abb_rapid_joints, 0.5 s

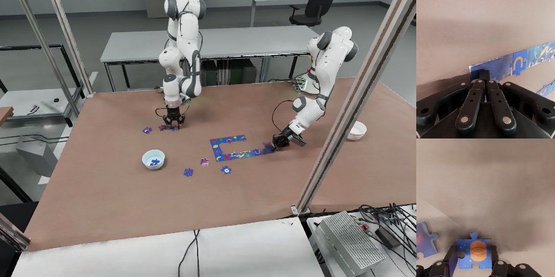R joints 62 15 -51 -164 62 167 132, 319 -552 12, 0 0 -100, 1 100 0, 44. L joints -20 56 -22 -87 -29 157 -6, 587 7 16, 1 -57 -82, 1 -82 57, 0. Camera 1492 -486 987, -73 9 -68, 12 99 0
T_ROB_R: MoveAbsJ [62.3,15.0,-50.8,-163.7,61.8,166.7,132.1], vmax, fine, tool0;
T_ROB_R: g_MoveTo 44.1;
T_ROB_L: MoveAbsJ [-20.2,55.9,-22.0,-87.0,-29.0,156.9,-5.6], vmax, fine, tool0;
T_ROB_L: g_MoveTo 0.1;

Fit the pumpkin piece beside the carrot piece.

T_ROB_R: MoveAbsJ [63.9,15.9,-51.8,-163.3,63.8,165.8,131.0], vmax, fine, tool0;
T_ROB_R: g_MoveTo 33.4;
T_ROB_L: MoveAbsJ [-20.4,56.6,-21.7,-86.3,-28.9,156.7,-5.8], vmax, fine, tool0;
T_ROB_L: g_MoveTo 0.0;
